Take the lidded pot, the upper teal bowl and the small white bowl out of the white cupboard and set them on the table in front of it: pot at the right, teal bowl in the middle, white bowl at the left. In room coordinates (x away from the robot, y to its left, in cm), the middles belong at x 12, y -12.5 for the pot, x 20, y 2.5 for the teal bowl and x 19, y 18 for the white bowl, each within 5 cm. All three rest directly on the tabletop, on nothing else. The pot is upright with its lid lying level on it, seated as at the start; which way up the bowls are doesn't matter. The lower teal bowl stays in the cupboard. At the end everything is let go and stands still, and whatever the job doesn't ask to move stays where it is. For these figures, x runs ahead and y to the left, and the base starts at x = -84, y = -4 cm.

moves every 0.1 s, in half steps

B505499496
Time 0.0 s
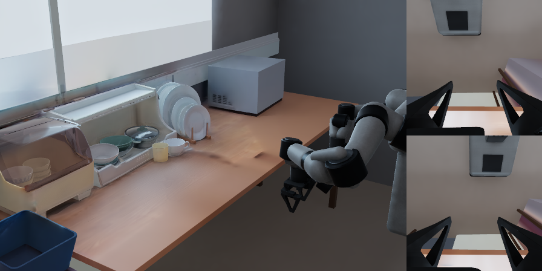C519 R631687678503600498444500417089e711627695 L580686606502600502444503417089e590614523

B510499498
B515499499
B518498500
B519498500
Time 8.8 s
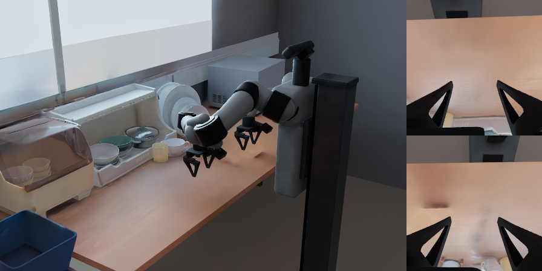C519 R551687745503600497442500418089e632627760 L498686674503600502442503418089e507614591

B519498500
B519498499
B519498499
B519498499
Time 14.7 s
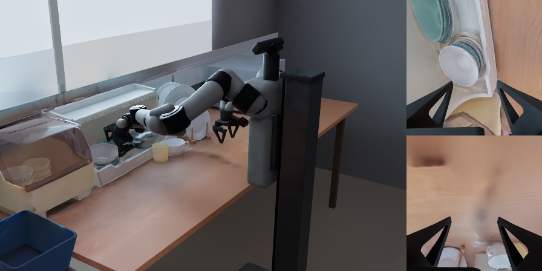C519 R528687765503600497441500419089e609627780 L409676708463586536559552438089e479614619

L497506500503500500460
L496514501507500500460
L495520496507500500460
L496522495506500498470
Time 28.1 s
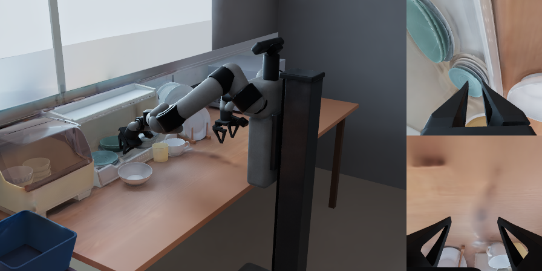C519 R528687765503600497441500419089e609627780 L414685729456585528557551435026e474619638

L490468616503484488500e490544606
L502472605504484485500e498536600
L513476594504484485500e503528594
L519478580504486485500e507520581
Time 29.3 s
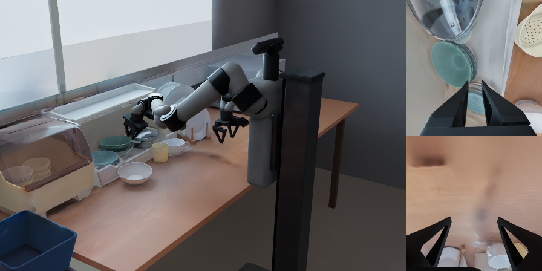C519 R528687765503600497441500419089e609627780 L419681755469592522575538445026e475628665

L491490501
L493494500
L496498501
hold
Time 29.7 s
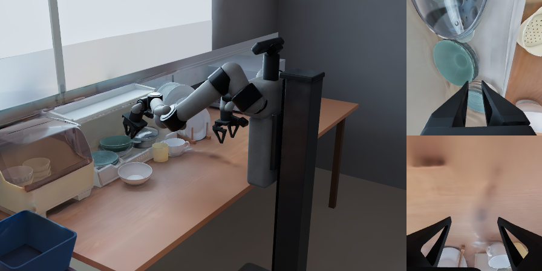C519 R528687765503600497441500419089e609627780 L418680755468592523575539446026e475627665

hold
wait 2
L497510502502502503500
L495516506504502505500
L493522507502500506500
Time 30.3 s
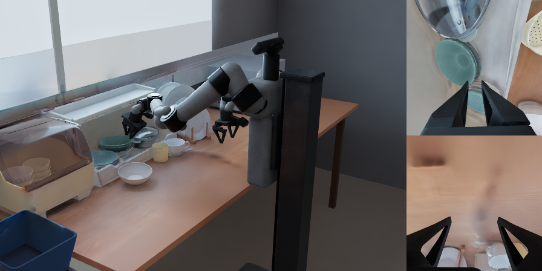C519 R528687765503600497441500419089e609627780 L417680755466591524574541447026e475628665

L495526506504500505500
L496520508504502505500
L497518507
L496516505502500503500
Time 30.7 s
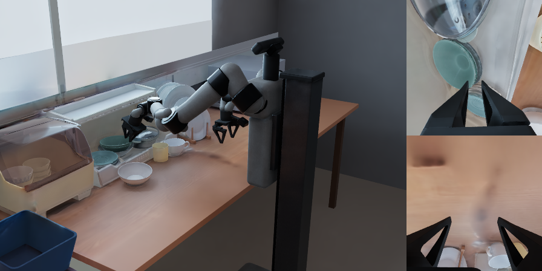C519 R528687765503600497441500419089e609627780 L415684757464590525573544448026e476630666

L497514507
L498514504502502503500
L496514505
L496512505
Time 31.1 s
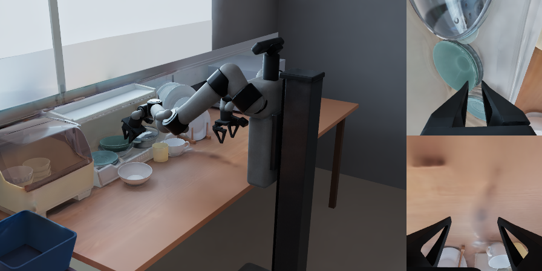C519 R528687765503600497441500419089e609627780 L415686757462589526572546448026e476632667

L498512504502500503500
L499512506
L500512503
L498510504
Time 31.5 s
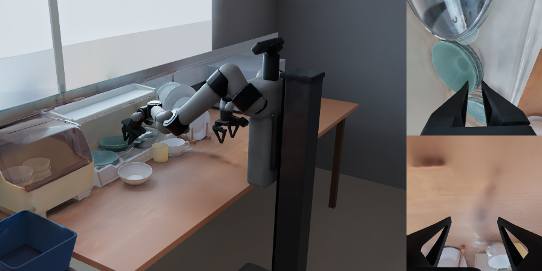C519 R528687765503600497441500419089e609627780 L414687758461588526572547448026e477632668

L495510504
L498508504501502502490
L502506503500502500490
L501504502500500500494
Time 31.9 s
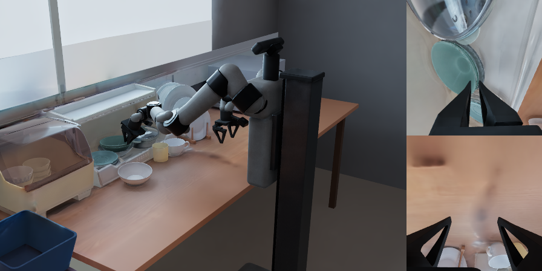C519 R528687765503600497441500419089e609627780 L414688758461588527571547448015e477633668

hold
hold
hold
L500502500500500500492
L500502500500500500492
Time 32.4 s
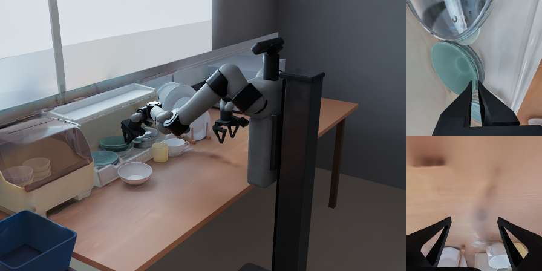C519 R528687765503600497441500419089e609627780 L414688758461588527571547448011e477633669

hold
hold
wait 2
L498504501
L497508502
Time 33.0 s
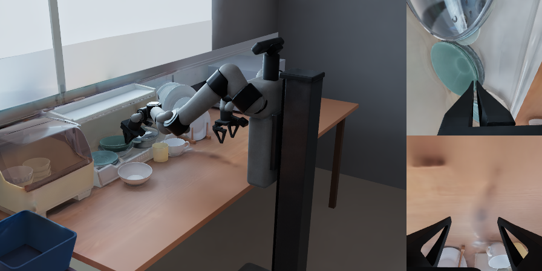C519 R528687765503600497441500419089e609627780 L413689759461588527571547448005e477633669

L497510502
L498508501
L502506499
hold
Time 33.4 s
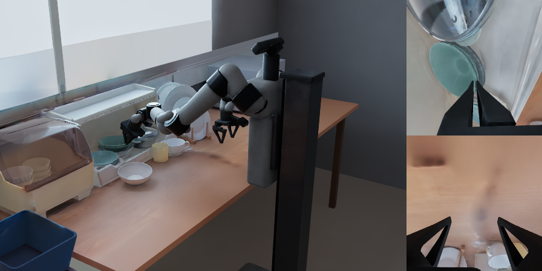C519 R528687765503600497441500419089e609627780 L413690759461588527571547448006e478633670

L500502497500500500494
L500502497500500500494
L500504497500500500495
L500504497
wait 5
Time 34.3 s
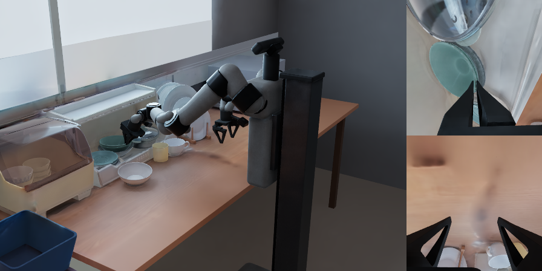C519 R528687765503600497441500419089e609627780 L413690759461588527571548448005e478633670

L504490499505500504495
L506478498510500510495
L503472498511500515495
L502468496508500514496
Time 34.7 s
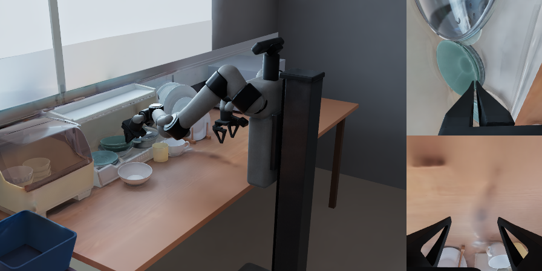C519 R528687765503600497441500419089e609627780 L414687758456584532569554452004e477636665

L503464498507500513496
L503460498508502511496
L503460498508502511496
L503462498507500513496
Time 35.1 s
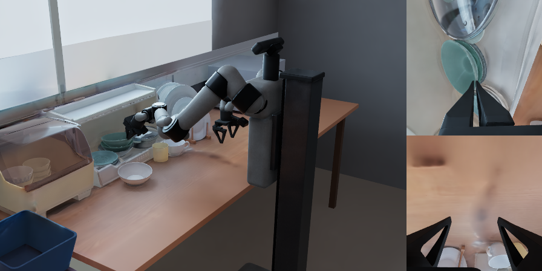C519 R528687765503600497441500419089e609627780 L416682757452580536566560454004e477636660

L506462498505500511496
L510462497504502509496
L508460494503500508496
L508460494503500508496
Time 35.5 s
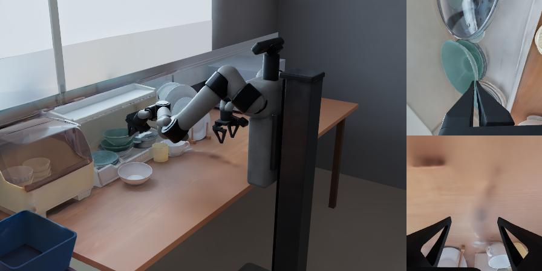C519 R528687765503600497441500419089e609627780 L418678756449578537564563456004e476635657

L509458496503502508496
L510456497503502508496
L510460493502500506496
L513462493
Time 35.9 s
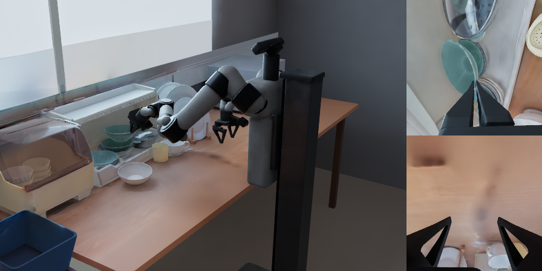C519 R528687765503600497441500419089e609627780 L421673753448576538562565457004e476634653

L509466496
L503472500
L500480503
L499484506
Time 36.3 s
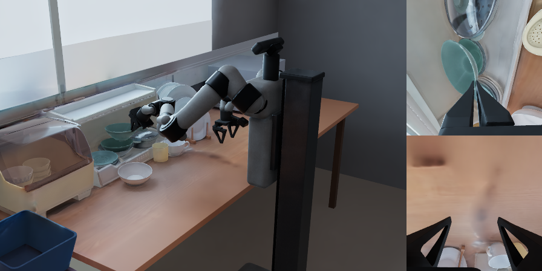C519 R528687765503600497441500419089e609627780 L421671752447576538562565457004e475633652

L499484506
L499484506
L499484506
L499486506
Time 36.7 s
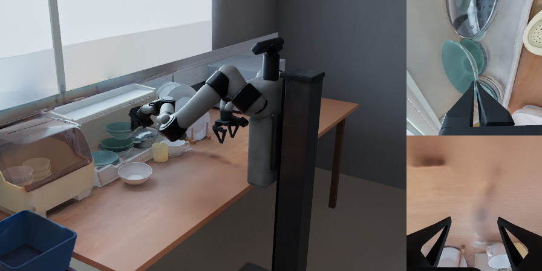C519 R528687765503600497441500419089e609627780 L421670753447575538561566456004e475632652

L500490503
L501496502
hold
hold
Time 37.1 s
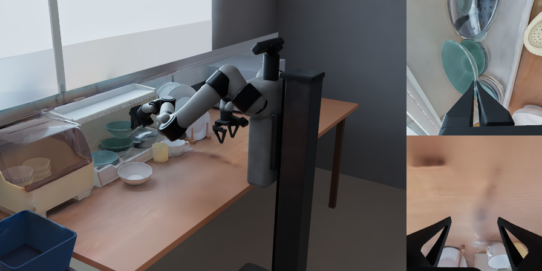C519 R528687765503600497441500419089e609627780 L422669753446575539561566456004e475632652

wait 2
L503498500501500502496e500500497
L517496500504502502496e499494488
L536496499508506504496e496484478
L553494494511508505496e497476468
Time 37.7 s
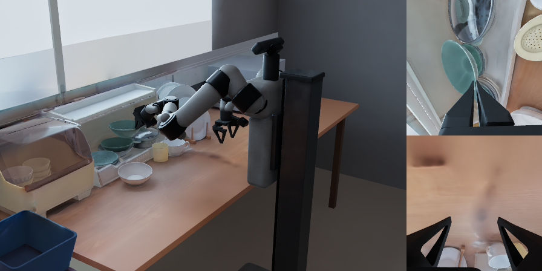C519 R528687765503600497441500419089e609627780 L428669753447573543559568457004e475630649

L562496480511506505496e496468461
L572502463510504503496e499462454
L580508447506502501496e500458448
L583512430502500499496e503456446
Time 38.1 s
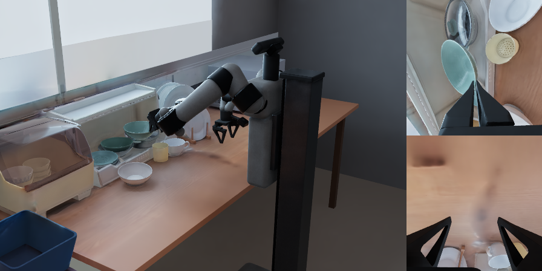C519 R528687765503600497441500419089e609627780 L443670748449571549558570459004e474624642

L581512417499498498496e507454445
L577510408496494498496e510452446
L569508404493492497496e512454452
L563502410493492497496e514458455
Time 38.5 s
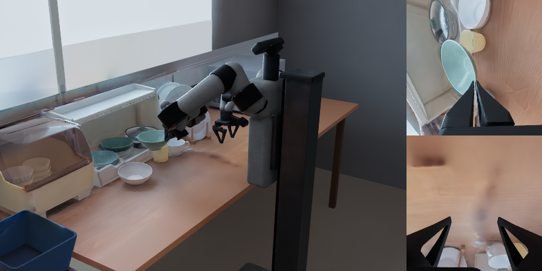C519 R528687765503600497441500419089e609627780 L461674730451574545562566458004e476615632

L553498423494494499496e515466462
L536496440494496499496e512474472
L519496464e507484483
L501496484e503494493
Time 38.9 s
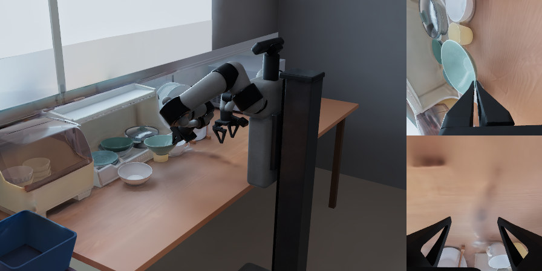C519 R528687765503600497441500419089e609627780 L470674718451577541564564458004e478609626

L498498497
hold
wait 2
L498512501
L498524501
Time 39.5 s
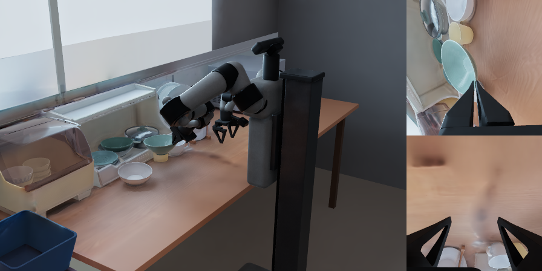C519 R528687765503600497441500419089e609627780 L469674717450576541564564458004e478609626

L499534498
L503538500
L504534505e494512516
L502532506e496510518
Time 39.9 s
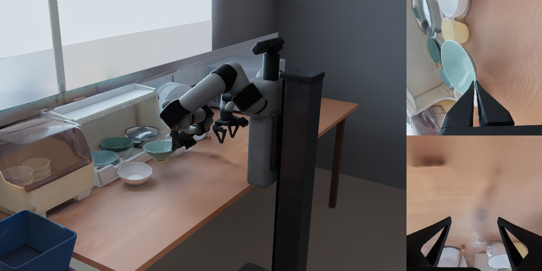C519 R528687765503600497441500419089e609627780 L469680717450576540564564458004e478612626

L501526504
L499524506501500502496
L504532505
L505536504
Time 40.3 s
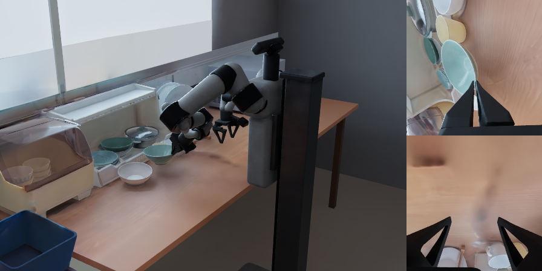C519 R528687765503600497441500419089e609627780 L469686717449576540564564458004e478615628

L504536502
L502528503
L502524506
L504526505
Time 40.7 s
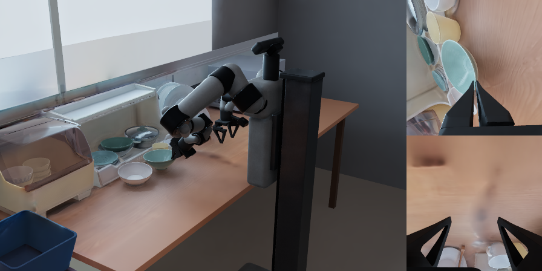C519 R528687765503600497441500419089e609627780 L469691716449576540564564458004e478618628

L504522505
L505516504
L502508503
L501504504
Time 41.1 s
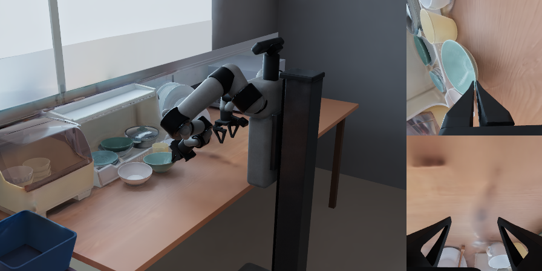C519 R528687765503600497441500419089e609627780 L469693716449577539564564458004e478620629

L504502505501500502524
L504502505501500502524
L504506502500500500519
L502508499
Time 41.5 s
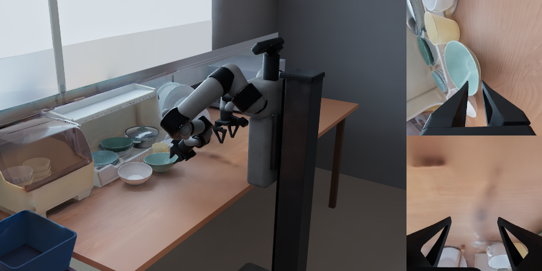C519 R528687765503600497441500419089e609627780 L468692717448575540563566459026e478620629

L504506499
L503504500
L503504500
L505492496
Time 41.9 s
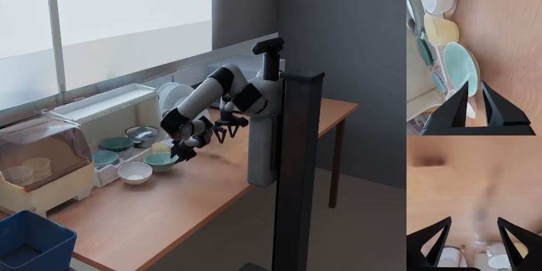C519 R528687765503600497441500419089e609627780 L469693718449576541563565459026e478620629

L507480493
L509472489
L509472486
L510476483
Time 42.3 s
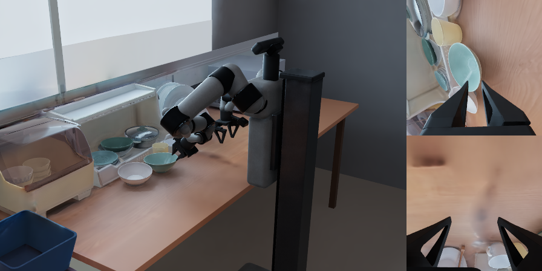C519 R528687765503600497441500419089e609627780 L471688717449575541563566459026e478618628

L508482487
L505480489
L506476488
L509472489
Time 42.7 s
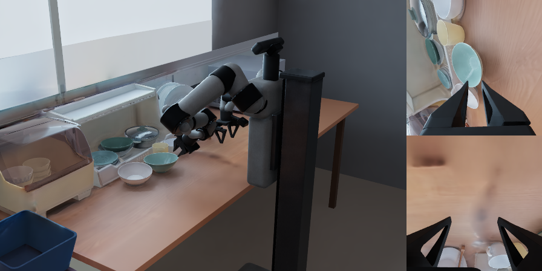C519 R528687765503600497441500419089e609627780 L473683716449575542563566459026e479615627

L506478488
L503482488
L503482490
L501490492
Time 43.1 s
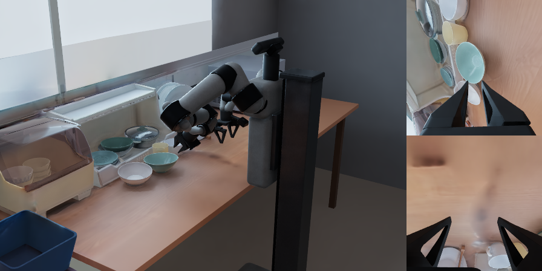C519 R528687765503600497441500419089e609627780 L473679715448575542563566459026e479613626

L501498494
L503502493
L503502493
L501502494
L501502494
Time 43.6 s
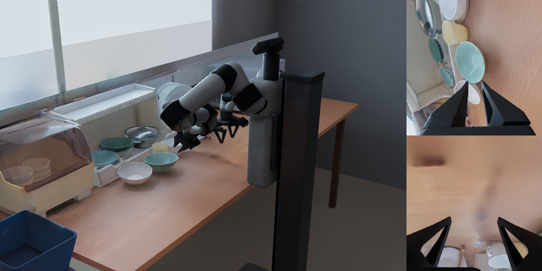C519 R528687765503600497441500419089e609627780 L473679715448575541563566459026e479612626

L502502496
hold
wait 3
R489498505501500502500
R477494509504500505500
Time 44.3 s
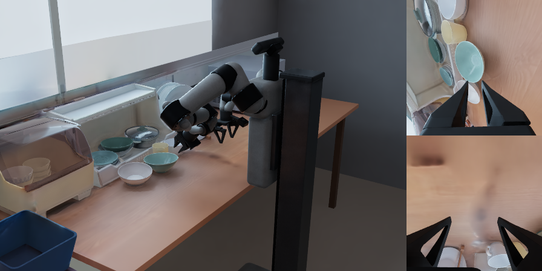C519 R527687765502600497442499419089e609627780 L473679714449576541563565459026e479612626

R472490513505500506500e483488507
R472490515506502505500e481476511
R470486517505502506500
R467486519505502506500
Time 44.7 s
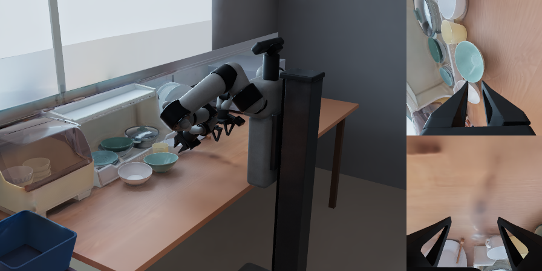C519 R522685768499600501441500419089e606625781 L473679714449576541563565459026e479612626

R469490512505502506500
R479494508e484476509
R478494511505500504500e483466510
R471486518505502506500
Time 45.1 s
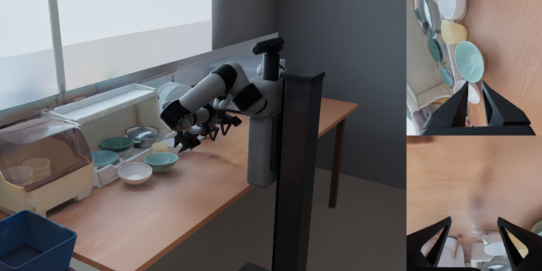C519 R518685769496600503441500419089e602624782 L473679714449576541563565459026e479612626

R466484525506504508500
R469490512505502506500
R469490512505502506500e480480507
R469488515505502506500e479472508
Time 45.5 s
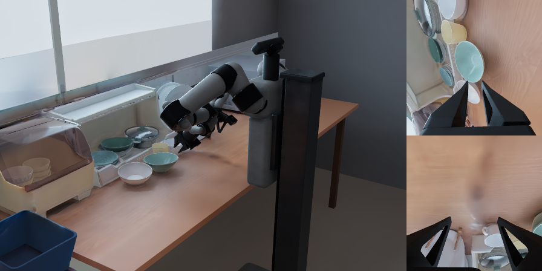C519 R513683771493600505440500420089e600623782 L473679714449576541563565459026e479612626

R466484517505502506500
R473486517506502505500
R476492508504500505500
R477494512504502505500e485488503
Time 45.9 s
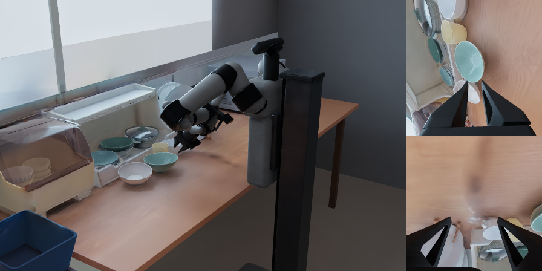C519 R508681773489599507440499420089e597622783 L473679714449576541563565459026e479612626

R470490517506502505500e481484504
R466486515505502506500
R465486513505502506500
R469490512505502506500
